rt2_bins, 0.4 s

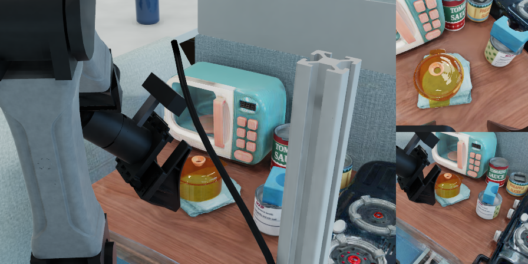R 261 99 52, 64 -34 -69, -46 -89 1, 74. Camera -224 -315 511, 71 51 -48, 58 -81 0

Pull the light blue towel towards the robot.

0 140 133 125 126 125 137 0
